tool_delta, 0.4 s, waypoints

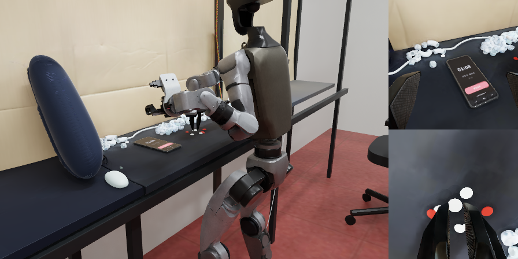R 3 376 1269, 0 100 0, -98 0 22, 12. L -102 234 1010, -46 29 84, 87 -2 49, 82. Camera 404, 0 29 96, 100 1 0

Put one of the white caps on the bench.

R505513507501500482496 L500500500
